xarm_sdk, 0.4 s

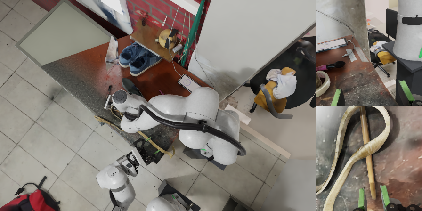R 511 -86 44, -1 0 -100, 38 -92 -1, 24. L 265 -13 147, -33 -91 -24, -94 34 1, 77. Camera 215 40 1373, 13 -19 -97, -82 -58 1
right.set_servo_cartesian([511.1, -85.6, 44.3, -179.6, 0.3, 22.5])
right.set_gripper_position(231)
left.set_servo_cartesian([264.8, -13.3, 146.6, 178.7, -75.9, -108.5])
left.set_gripper_position(745)

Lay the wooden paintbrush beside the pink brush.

right.set_servo_cartesian([514.2, -83.8, 34.5, -179.7, -0.3, 23.0])
right.set_gripper_position(228)
left.set_servo_cartesian([264.9, -13.3, 146.6, 178.8, -75.9, -108.6])
left.set_gripper_position(742)
